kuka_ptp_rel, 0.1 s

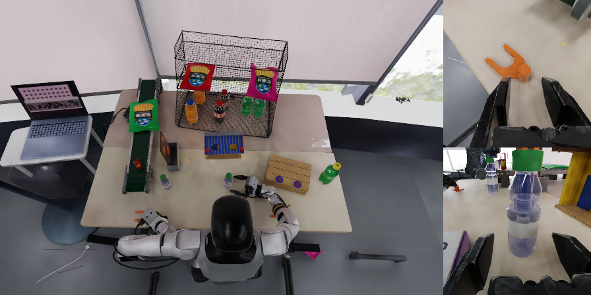R joints -32 -34 47 39 45 -33 54, 305 -34 38, 29 95 -13, 96 -29 1, 65. L joints 8 87 -62 -35 -81 -55 69, 157 334 30, 54 60 -59, 75 -66 2, 34. Camera -146 44 1126, 51 -2 -86, -1 -100 2

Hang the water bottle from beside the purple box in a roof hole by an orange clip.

R: PTP_REL {A1 -0.45, A2 0.92, A3 0.02, A4 1.14, A5 -0.07, A6 -0.35, A7 0.18}
R: GRIP(66.5)
L: PTP_REL {A1 -0.27, A2 -0.02, A3 0.14, A4 0.46, A5 -0.83, A6 0.26, A7 -0.70}
L: GRIP(34.5)
